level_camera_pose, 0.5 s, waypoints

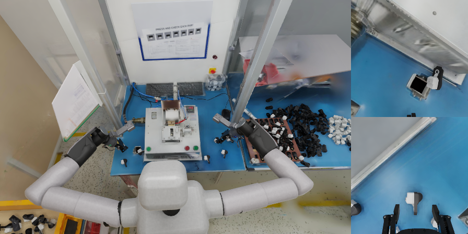R 251 1092 580, -30 91 28, 67 0 74, 59. L -333 1097 521, 27 94 19, 54 2 -84, 0. Camera 1158, -2 83 56, 100 3 0
R563773395470591528567500574059 L417774380527594519554502416000

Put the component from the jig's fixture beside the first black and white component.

R563773395470591528567500574057 L434774371523584549535539415047
